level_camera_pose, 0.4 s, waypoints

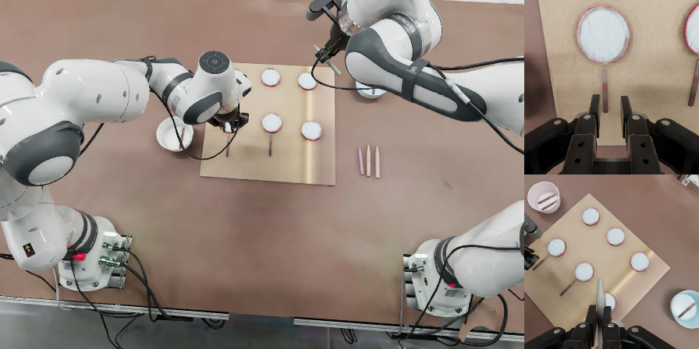R 166 826 588, -19 96 21, 73 -1 69, 10. L -98 1106 520, 2 100 -1, 100 -2 -6, 21. Camera 1206, 1 95 32, 100 -1 0
R542706397481596521573499569010 L475777380502600499600498494021

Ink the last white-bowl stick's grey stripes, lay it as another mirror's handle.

R542706397481596521573499569000 L435777381503600501600497491020
